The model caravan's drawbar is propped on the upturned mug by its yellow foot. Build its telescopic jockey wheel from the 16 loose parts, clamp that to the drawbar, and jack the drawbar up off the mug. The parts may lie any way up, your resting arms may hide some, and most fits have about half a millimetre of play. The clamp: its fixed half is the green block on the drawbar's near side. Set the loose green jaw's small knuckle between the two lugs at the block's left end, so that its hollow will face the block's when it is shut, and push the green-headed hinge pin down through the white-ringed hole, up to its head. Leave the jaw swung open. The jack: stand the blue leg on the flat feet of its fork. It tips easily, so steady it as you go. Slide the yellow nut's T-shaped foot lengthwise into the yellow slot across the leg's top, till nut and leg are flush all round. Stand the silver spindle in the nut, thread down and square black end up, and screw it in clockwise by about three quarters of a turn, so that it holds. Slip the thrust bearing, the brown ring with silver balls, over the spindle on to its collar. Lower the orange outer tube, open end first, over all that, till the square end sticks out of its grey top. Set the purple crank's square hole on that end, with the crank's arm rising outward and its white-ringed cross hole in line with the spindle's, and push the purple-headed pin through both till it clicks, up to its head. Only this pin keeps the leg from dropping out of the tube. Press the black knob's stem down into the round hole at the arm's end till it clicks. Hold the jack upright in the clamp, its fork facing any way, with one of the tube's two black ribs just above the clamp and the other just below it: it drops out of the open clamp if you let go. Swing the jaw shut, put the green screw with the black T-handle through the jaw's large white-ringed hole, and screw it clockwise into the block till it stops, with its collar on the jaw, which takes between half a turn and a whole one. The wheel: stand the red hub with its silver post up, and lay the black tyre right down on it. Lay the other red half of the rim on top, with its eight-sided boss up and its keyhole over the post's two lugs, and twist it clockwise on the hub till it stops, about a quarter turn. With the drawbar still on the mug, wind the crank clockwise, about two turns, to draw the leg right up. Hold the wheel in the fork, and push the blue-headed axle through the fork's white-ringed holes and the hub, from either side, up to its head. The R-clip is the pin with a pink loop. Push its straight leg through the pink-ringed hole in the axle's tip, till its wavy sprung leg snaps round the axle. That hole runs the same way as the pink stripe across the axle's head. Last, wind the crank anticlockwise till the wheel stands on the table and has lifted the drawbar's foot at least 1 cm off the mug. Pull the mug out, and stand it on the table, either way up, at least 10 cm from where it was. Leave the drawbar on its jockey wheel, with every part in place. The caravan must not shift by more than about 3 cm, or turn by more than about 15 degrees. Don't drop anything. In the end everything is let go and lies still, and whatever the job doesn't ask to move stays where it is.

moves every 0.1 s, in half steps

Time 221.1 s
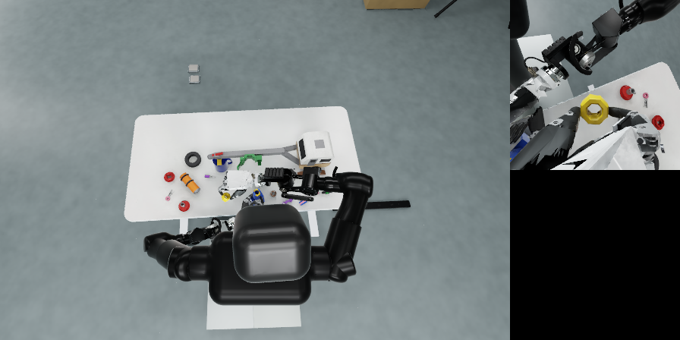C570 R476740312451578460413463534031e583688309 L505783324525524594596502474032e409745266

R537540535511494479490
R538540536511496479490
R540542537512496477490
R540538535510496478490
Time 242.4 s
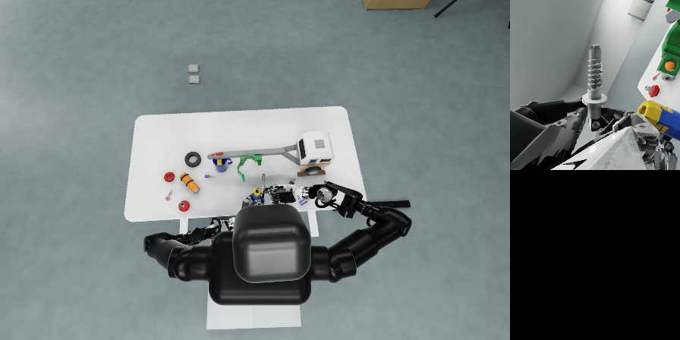C570 R511745319402482501483592535015e616704281 L506783324525524594596502474032e409745266

R495494492469512518490
R495494492470512517490
R494492494469512518490
R496496495484506511490
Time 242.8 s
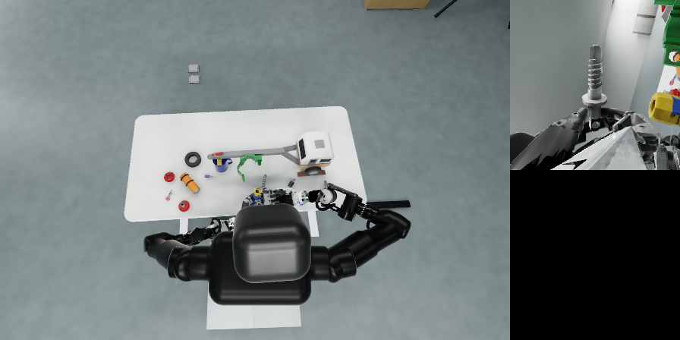C570 R510743318405472514475595517015e616707280 L506783324525524594596502474032e409745266

R498500496
hold
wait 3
R497494498487506509490
R494492498473510516490
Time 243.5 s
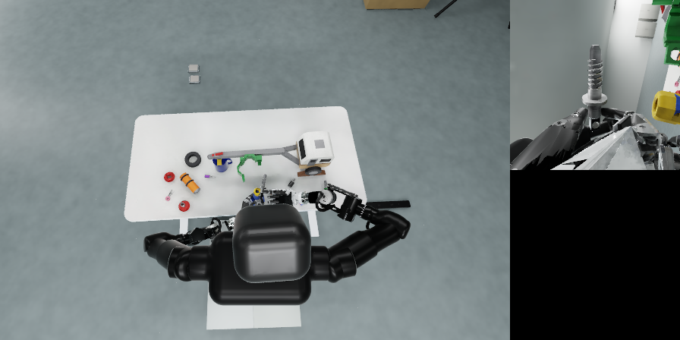C570 R510742319407469519470595512015e616708279 L506783324525524594596502474032e409745266

R493494496469512518490
R495494497469512518490
R496494495468512520490
R495494497468510520490
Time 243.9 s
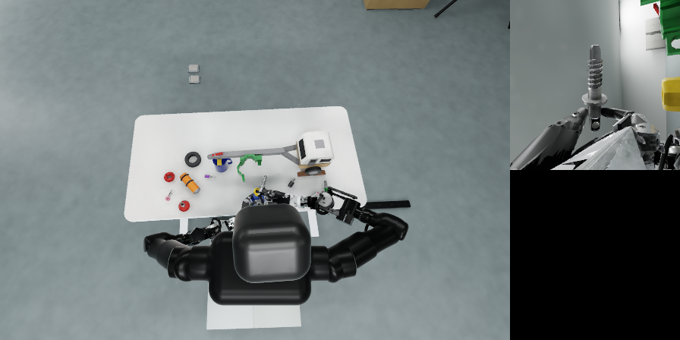C570 R510741319413463533459591496015e616711278 L506783324525524594596502474032e409745266

R495494497469510518490
R494494498469510518490
R494494498468510520490
R494494498470510521490
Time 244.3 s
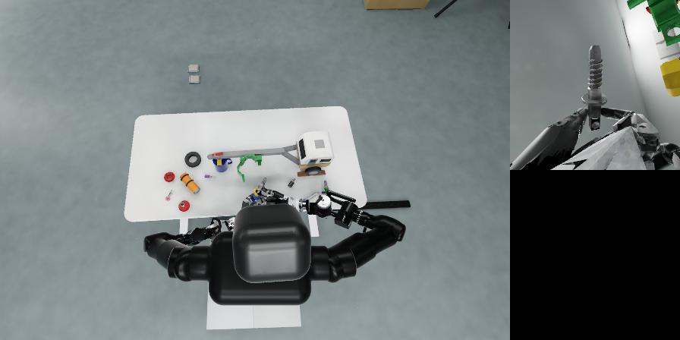C570 R509740320423461550445580479015e616715276 L506783324525524594596502474032e409745266

R494494498471510519490
R496494500468510520490
R496494500468510520490
R496494500468510520490
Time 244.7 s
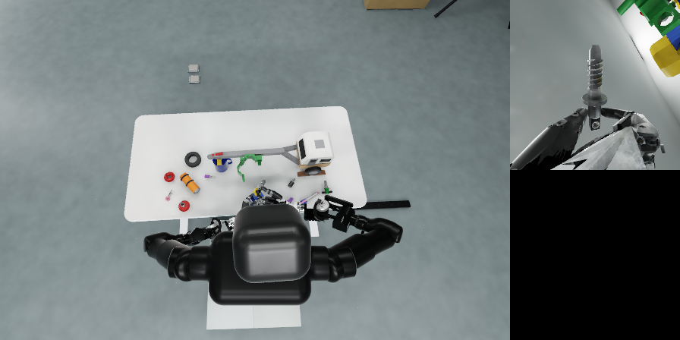C570 R509739321433463565432565467015e615718275 L506783324525524594596502474032e409745266

R496494500468510520490
R494494501468510520490
R494496501469510518490e494514498
R494496501471510519490
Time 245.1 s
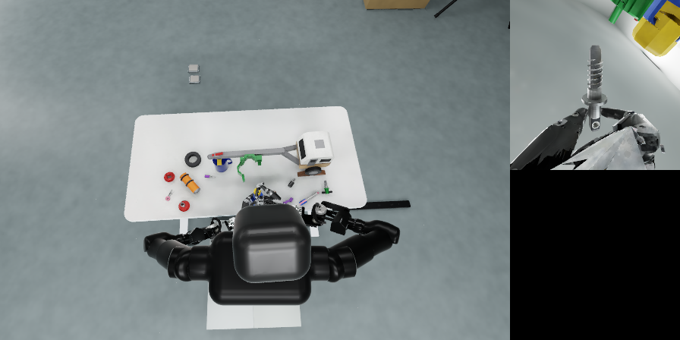C570 R509739322444471578421547460015e615722274 L506783324525524594596502474032e409745266

R496494502470508521490
R496496502470508521490
R494496501468508520490
R494496501468510520490
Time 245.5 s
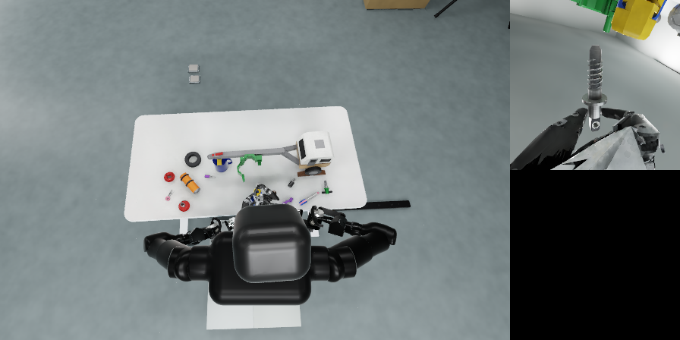C570 R508739324453482587413525458015e613725272 L506783324525524594596502474032e409745266

R496498500470510521490
R496500502470508521490
R496502502468508520490
R496500502468508520490
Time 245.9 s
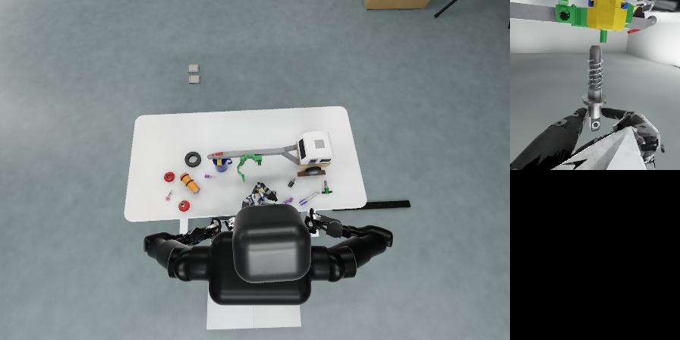C570 R508739325460494592408506461015e612729270 L506783324525524594596502474032e409745266

R497500498482504513490
R498498496495502504490
hold
hold
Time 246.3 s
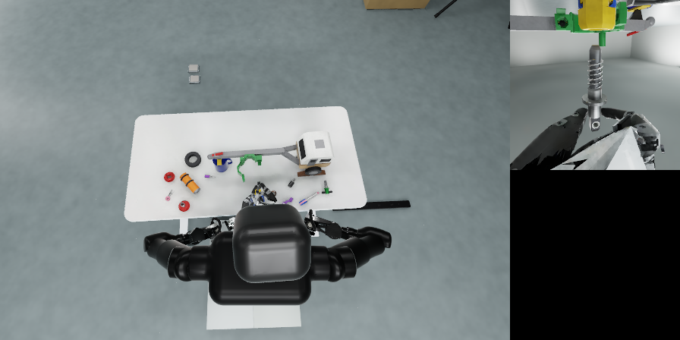C570 R508740325463500593407498463015e611730270 L506783324525524594596502474032e409745266

hold
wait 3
R498506499
R499510497
R501512498
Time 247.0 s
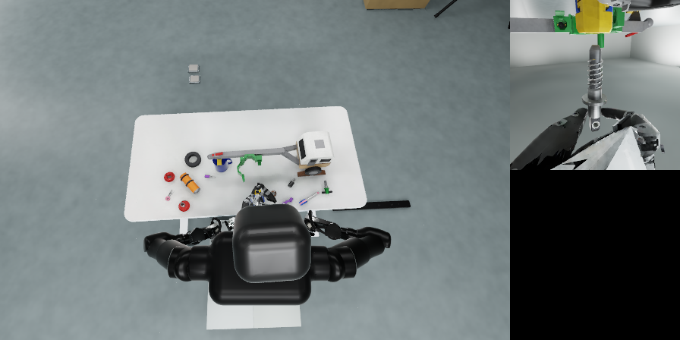C570 R508741324463500593407498463015e611731269 L506783324525524594596502474032e409745266

R500512500499500497490
R500512500
R500512500
R500512500
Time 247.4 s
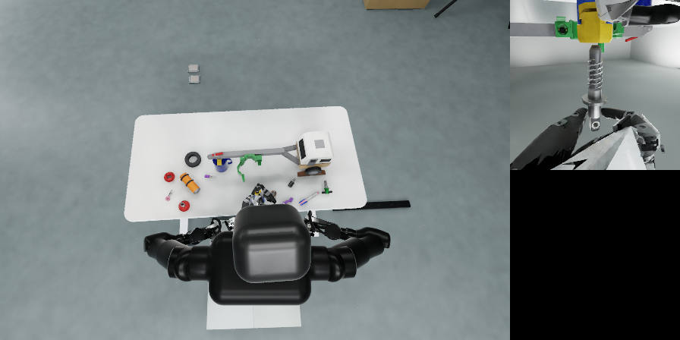C570 R508743324463501593407499463015e611731269 L506783324525524594596502474032e409745266

R500514500
R499514502
R501512503
R500510500
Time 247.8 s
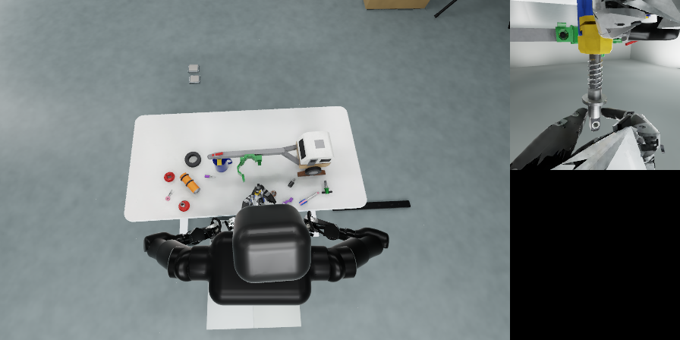C570 R508745324463501593407499463015e610732269 L506783324525524594596502474032e409745266

R498508499
R498506499
R501506498
R503506499
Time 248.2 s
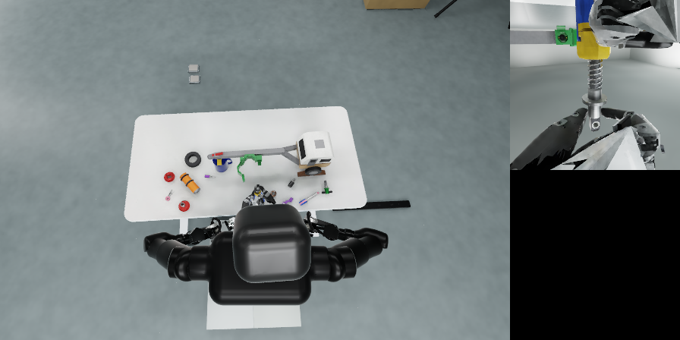C570 R508746324463501593407499463015e610733269 L506783324525524594596502474032e409745266

R504506500
R502506504
R501508506
R498508503
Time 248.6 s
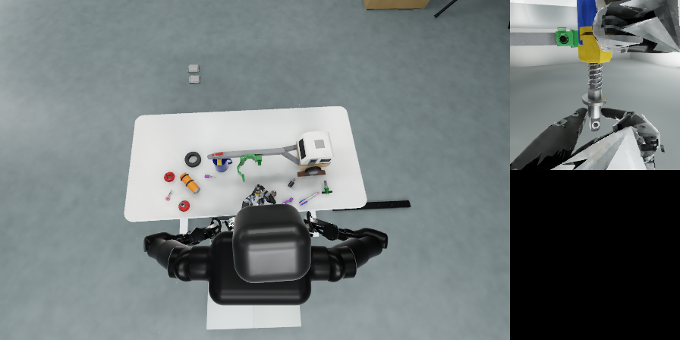C570 R508747324463500593407498463015e610733269 L506783324525524594596502474032e409745266

R496510502
R498510499
R499506497
R499504497
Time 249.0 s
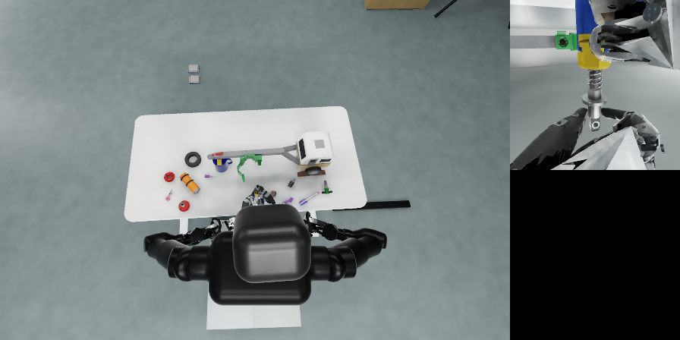C570 R507748324463501593407499463015e609734269 L506783324525524594596502474032e409745266

Re498506492
hold
hold
R500504500
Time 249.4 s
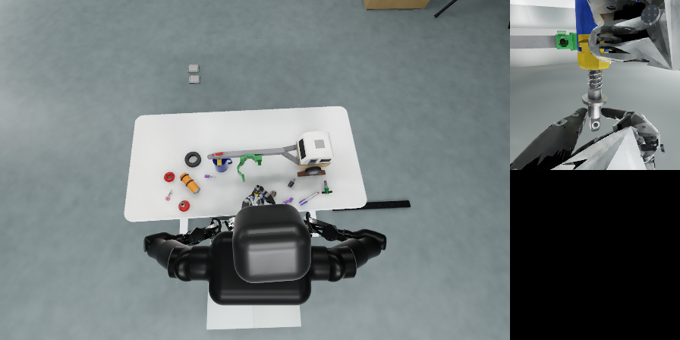C570 R507749324463500593407499463015e609735268 L506783324525524594596502474032e409745266

R502508501
R502508501
R502510501
R502506501
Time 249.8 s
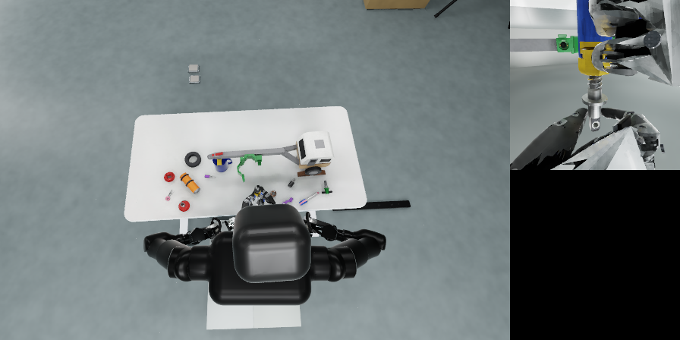C570 R508750324463500593407499463015e609735268 L506783324525524594596502474032e409745266

hold
hold
hold
R500502500500500500519
R500502500500500500519
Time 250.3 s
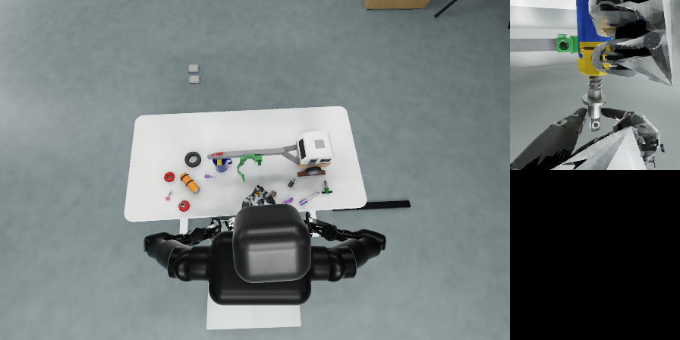C570 R508750324463500593407499463019e609735267 L506783324525524594596502474032e409745266

R500502500500500500515
R500500500500500500505
hold
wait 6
R500480500
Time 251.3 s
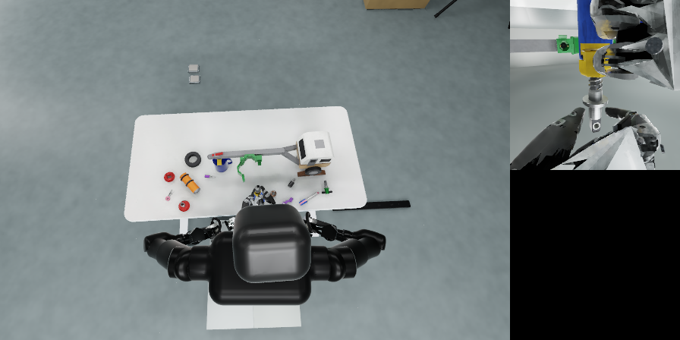C570 R508750324463501593407499463024e609735268 L506783324525524594596502474032e409745266

R500460500
R500448500
R503450499
R501450498
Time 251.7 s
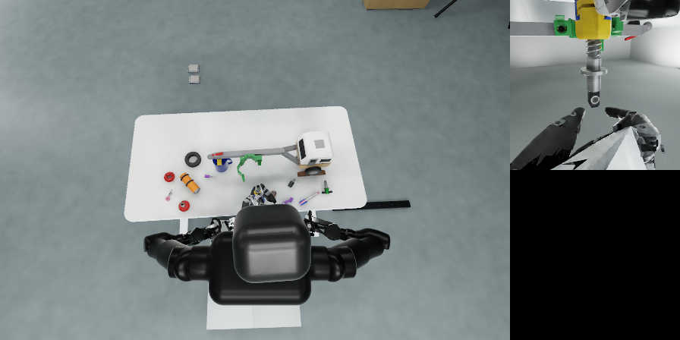C570 R508741324463501593407498463024e611732268 L506783324525524594596502474032e409745266

R498452499
R495460497518498495500
R493470496532498487500
R493478496536498485500
